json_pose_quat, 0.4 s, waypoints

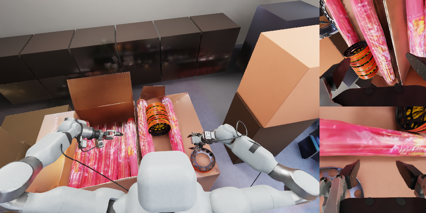R 415 -171 852, 30 51 -80, 92 5 38, 72. L 418 283 955, 30 -64 -71, 15 77 -62, 100. Camera -117 3 1839, 66 1 -75, -2 -100 -3
{"right": {"position": [0.415, -0.171, 0.852], "rotation": [0.055, -0.617, -0.722, -0.310], "gripper": 0.072}, "left": {"position": [0.418, 0.283, 0.955], "rotation": [0.167, 0.019, 0.925, -0.341], "gripper": 0.100}}

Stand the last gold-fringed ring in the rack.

{"right": {"position": [0.398, -0.259, 0.814], "rotation": [0.169, -0.680, -0.689, -0.185]}}
